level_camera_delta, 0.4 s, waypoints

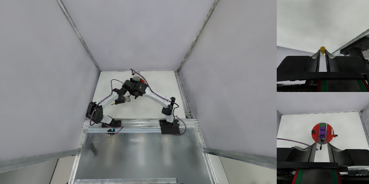R -31 643 440, 6 47 88, 100 1 -7, 41. L -257 873 350, -19 98 7, 26 11 -96, 15. Camera 970, -2 87 49, 100 2 0

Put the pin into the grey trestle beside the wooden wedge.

R500500500500500499499 L515490513503462488485
